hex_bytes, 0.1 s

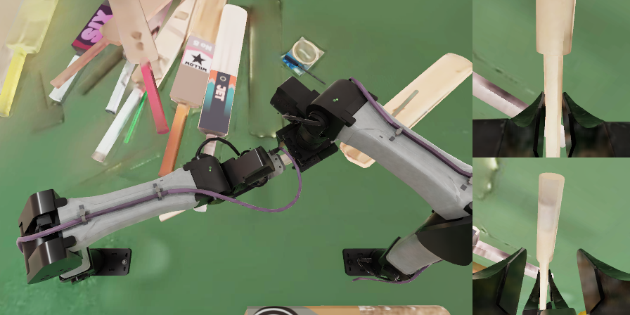R 140 576 207, 10 99 13, 50 7 -87, 59. L 5 642 152, 32 89 32, 45 15 -88, 18. Camera 731, 0 95 33, 100 0 0

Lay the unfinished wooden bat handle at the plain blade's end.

80680280580080080050D80A7F87FF806800809FFF
